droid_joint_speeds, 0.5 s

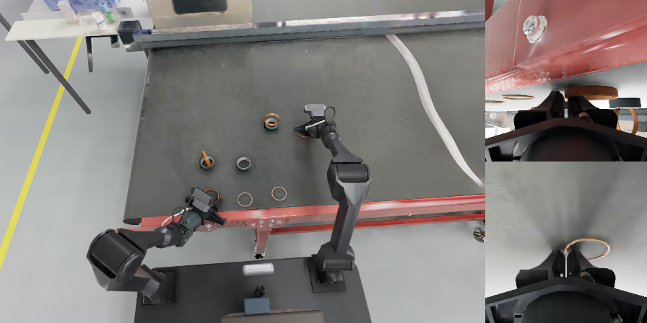R joints -5 122 -86 -2 23 2, 532 -343 17, 58 -7 -81, 12 99 0, 1. L joints -35 90 -16 -1 -35 1, 259 73 16, 65 -51 -57, 62 78 1, 3. Camera -96 -6 936, 48 -3 -87, -11 -99 -2

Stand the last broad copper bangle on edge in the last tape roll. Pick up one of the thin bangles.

[0.00, -0.05, -0.04, 0.01, 0.09, -0.01, 1.00, 0.01, -0.19, -0.05, 0.03, 0.26, -0.03, 1.00]
